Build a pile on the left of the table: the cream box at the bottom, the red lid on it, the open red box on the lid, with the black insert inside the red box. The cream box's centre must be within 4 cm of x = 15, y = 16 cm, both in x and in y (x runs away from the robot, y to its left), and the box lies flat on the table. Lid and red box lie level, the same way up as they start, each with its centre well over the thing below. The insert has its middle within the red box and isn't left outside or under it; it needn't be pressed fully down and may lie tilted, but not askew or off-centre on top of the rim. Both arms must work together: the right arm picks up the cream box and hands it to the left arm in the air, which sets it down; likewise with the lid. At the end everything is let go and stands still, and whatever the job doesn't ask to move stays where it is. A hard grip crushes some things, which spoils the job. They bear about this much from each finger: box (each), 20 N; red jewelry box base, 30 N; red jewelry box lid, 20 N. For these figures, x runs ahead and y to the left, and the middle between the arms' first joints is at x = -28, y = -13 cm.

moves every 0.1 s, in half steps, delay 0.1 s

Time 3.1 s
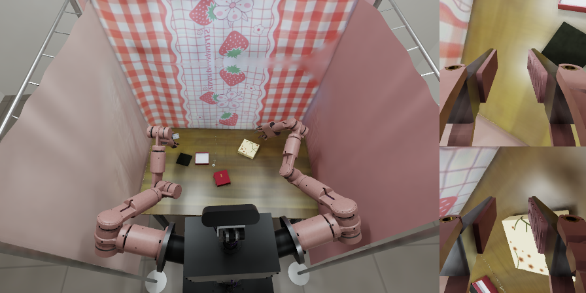C558 R549814471462584539560555441029e572750374 L431800449518588544524540411028e424760358

R492546508500500500490 L621520486518534497490
R498526502498500500490 L621520484520536495490e504544460
R502510498498500500490 L619522484518536495491e490544467
R504506498500500500492 L615526484518536499493
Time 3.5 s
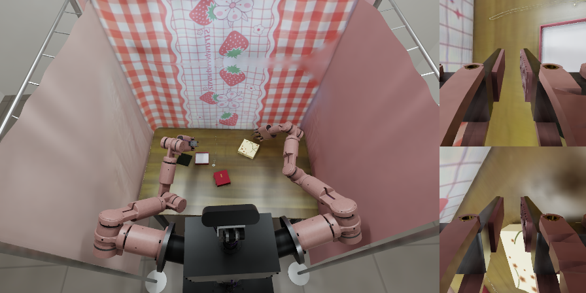C558 R546822473460583539559556442015e575751376 L461803446535579549500553415013e429768348

R502504498500500500494 L619520486520534497494
R502504498500502498495 L621522486518534495495e484520491
R502504498500500498495e506512496 L619522486518536497500e472516507
Re510510499 L607522488518534499500
